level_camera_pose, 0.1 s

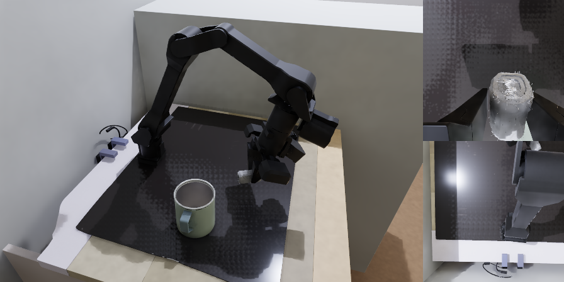R 100 492 546, -32 95 -4, 12 0 -99, 27. Camera 566, 0 58 81, 100 0 0
R525623386468595496512500401027

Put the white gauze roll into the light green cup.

R519612381486599494497494400027
